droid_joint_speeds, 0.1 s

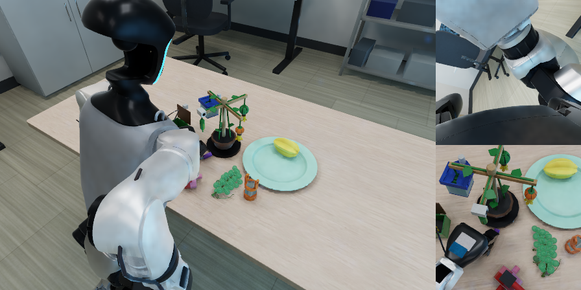R joints 89 -43 0 -35 0 1 0, -146 -148 108, -21 91 -35, 54 -19 -82, 95, tips -40 25 131, -44 135 125, -59 42 53. L joints -18 39 -38 4 58 0 26, 232 88 8, 7 -35 -93, 66 -69 31, 0, tips 22 79 115, 20 85 115, 54 44 49. Camera -220 -413 694, 55 48 -68, 66 -75 0

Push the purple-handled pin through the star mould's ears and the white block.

[0.00, 0.00, 0.00, 0.00, 0.00, 0.00, 0.00, 0.00, 0.000, 0.000, 0.000, 0.000, 0.000, 0.000, 0.000, 0.000, 0.000, 0.06, -0.13, -0.03, -0.09, 0.09, 0.18, -0.06, 1.00, 0.000, 0.000, 0.000, 0.000, 0.000, 0.000, 0.000, 0.000, 0.000]
